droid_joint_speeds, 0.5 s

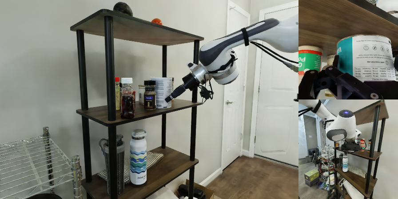R joints 81 -30 -83 -125 20 161 -65, 670 -32 387, 64 46 -62, -59 81 0, 88. Camera 111 557 514, 75 -64 -16, -65 -76 0

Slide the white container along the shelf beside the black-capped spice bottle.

[0.00, 0.00, 0.00, 0.00, -0.01, 0.01, 0.01, 0.00]
